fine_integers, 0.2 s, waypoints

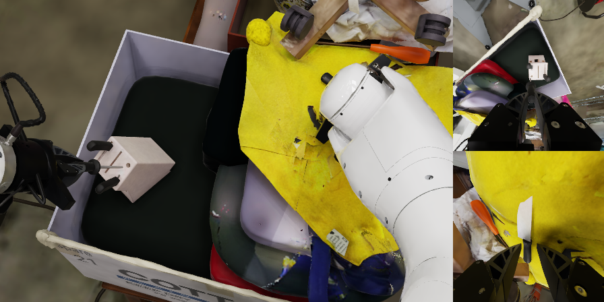R 685 -80 417, 55 7 -83, -77 42 -48, 28. L 462 274 424, 44 -30 -85, 55 84 -1, 15. Camera 174 -26 1258, 40 10 -91, 25 -97 0
68501,-7965,41690,-14088,21695,-3446,2790,46203,27350,42429,7419,24961,-2237,1483

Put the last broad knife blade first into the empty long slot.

69199,-7973,41106,-14076,21613,-3446,2750,47069,27898,41330,7445,25028,-2279,0
